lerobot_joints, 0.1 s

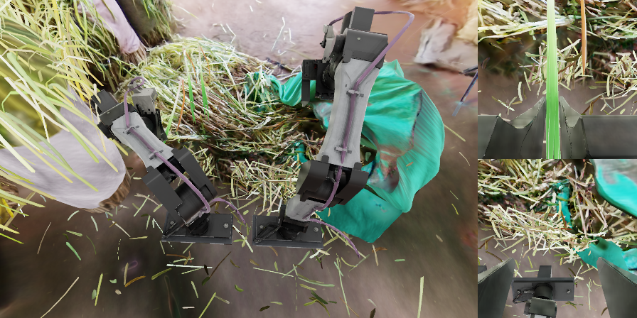R joints -12 86 111 -87 -6 -11, 279 -195 434, 47 0 -88, 0 -100 0, 87. L joints 46 75 62 -56 37 39, 242 272 290, 64 -21 -74, -8 -98 20, 13. Camera -193 10 959, 48 2 -88, 4 -100 0
{"right_j1.pos": -12.0, "right_j2.pos": 86.1, "right_j3.pos": 110.6, "right_j4.pos": -86.7, "right_j5.pos": -5.6, "right_j6.pos": -10.8, "right_grip.pos": 100, "left_j1.pos": 45.8, "left_j2.pos": 74.9, "left_j3.pos": 62.4, "left_j4.pos": -55.9, "left_j5.pos": 36.9, "left_j6.pos": 38.7, "left_grip.pos": 15}

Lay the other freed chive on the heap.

{"right_j1.pos": -12.0, "right_j2.pos": 86.1, "right_j3.pos": 110.6, "right_j4.pos": -86.7, "right_j5.pos": -5.6, "right_j6.pos": -10.8, "right_grip.pos": 100, "left_j1.pos": 39.8, "left_j2.pos": 81.6, "left_j3.pos": 67.0, "left_j4.pos": -50.4, "left_j5.pos": 35.1, "left_j6.pos": 30.9, "left_grip.pos": 13}
